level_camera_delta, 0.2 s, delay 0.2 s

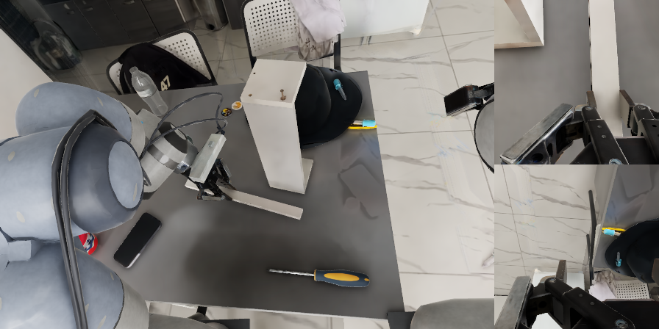R 301 483 364, -1 90 45, -100 0 -1, 88. L -227 809 412, 47 86 -20, -37 -1 -93, 29. Camera 868, -18 83 52, 98 21 0

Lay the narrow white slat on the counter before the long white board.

L535501473501495500472
